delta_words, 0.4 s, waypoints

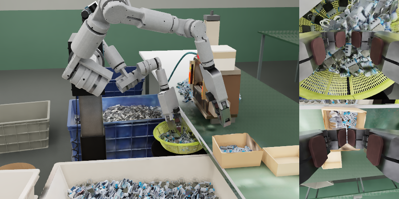R 331 592 1311, 33 94 13, -15 -8 99, 17. L 172 861 1743, 29 95 -14, -46 1 -89, 17. Camera 769, 0 34 94, 100 0 0

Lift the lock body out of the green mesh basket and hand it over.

R right 0 close 1 L up 10 near 1 tipnear 1 tipright 1 close 1
